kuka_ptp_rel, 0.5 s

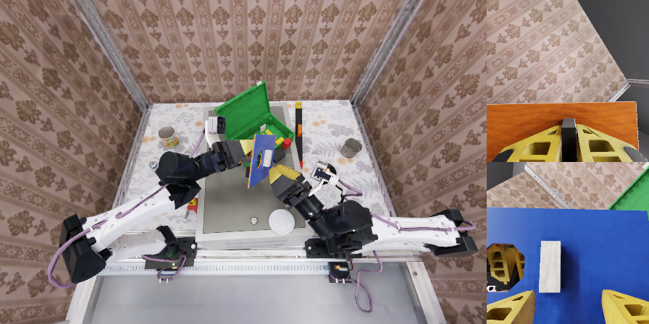R joints 86 39 35 23 45 35, 132 -67 383, 75 63 22, 55 -40 -73, 45. L joints -53 64 48 50 29 -76, 163 -7 456, 11 -87 48, -57 34 75, 8. Camera -108 3 845, 50 3 -87, 0 -100 -3

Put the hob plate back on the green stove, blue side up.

R: PTP_REL {A1 -3.65, A2 3.19, A3 1.86, A4 0.16, A5 -3.25, A6 1.43}
R: GRIP(44.6)
L: PTP_REL {A1 0.51, A2 0.26, A3 0.20, A4 0.19, A5 0.67, A6 -0.35}
L: GRIP(0.0)
